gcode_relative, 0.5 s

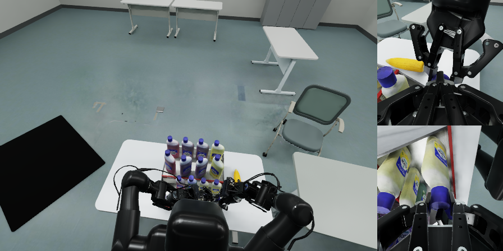R 299 -158 188, 9 48 -87, -98 18 0, 31. L 298 -147 212, 22 -89 -41, -97 -24 0, 0. Camera -42 8 1223, 65 4 -76, 9 -100 3

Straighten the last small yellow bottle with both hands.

T1 G91 G1 X-0.4 Y0.6 Z0.0 A0.2 B0.2 C-18.2 S10.9
T2 G91 G1 X1.5 Y-1.4 Z-0.1 A0.3 B0.0 C-12.1 S0.0
